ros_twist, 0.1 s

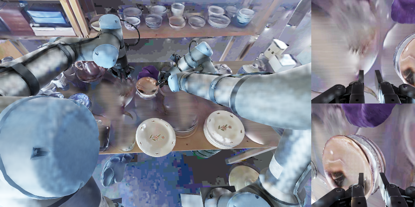R 603 -63 108, -1 64 -77, -1 -77 -64, 24. L 600 134 160, 0 0 -100, 0 -100 0, 17. Camera 75 3 753, 52 -5 -85, -5 -100 3

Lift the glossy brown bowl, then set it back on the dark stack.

right_twist: {linear: {x: -0.001, y: 0.008, z: -0.014}, angular: {x: 0.00, y: -0.03, z: 0.01}}
right_gripper: {position: 0.000}
left_twist: {linear: {x: 0.000, y: 0.000, z: 0.000}, angular: {x: 0.00, y: 0.00, z: 0.00}}
left_gripper: {position: 0.018}
